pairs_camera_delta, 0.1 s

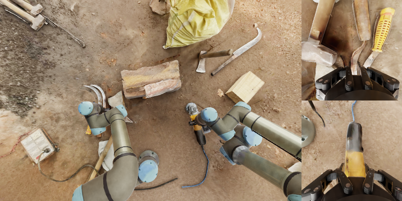R 329 161 1065, 6 29 96, -96 28 -3, 71. L -354 73 1110, 0 10 100, -100 -4 1, 24. Camera 1115, 0 -10 -100

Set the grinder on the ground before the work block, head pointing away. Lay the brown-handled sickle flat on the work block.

R: position x=+0 y=+0 z=-4 grip=-41 | L: position x=+1 y=-6 z=-36 rotation rx=+0.0 ry=+0.0 rz=+0.6 grip=-24
